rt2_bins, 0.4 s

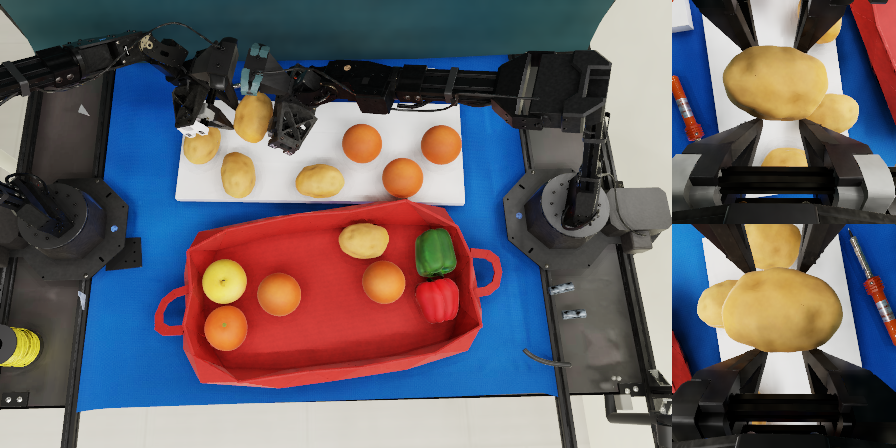R 160 74 126, 10 55 -83, 98 -21 -2, 34. L 168 146 145, -12 -52 -85, -98 18 3, 35. Camera -300 -30 977, 30 -1 -95, -2 -100 0

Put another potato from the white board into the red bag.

0 55 94 127 120 112 150 118 50 96 128 121 112 151 117
